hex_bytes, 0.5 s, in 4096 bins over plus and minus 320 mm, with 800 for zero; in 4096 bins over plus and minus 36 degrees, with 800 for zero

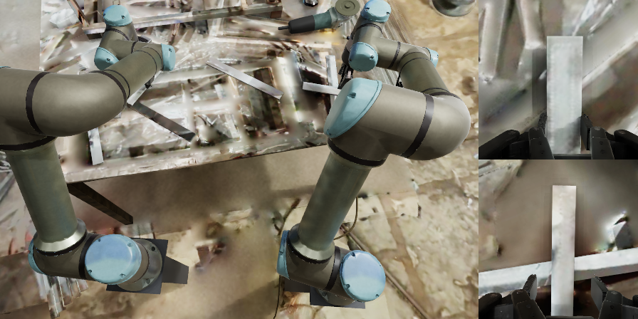R 387 938 711, 0 100 0, -20 0 -98, 64. L -360 983 729, -1 100 -2, 86 0 -50, 40. Camera 1017, 1 92 39, 100 -1 0

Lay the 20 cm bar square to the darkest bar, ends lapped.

80A80794380080080044080280183980F804800FEE
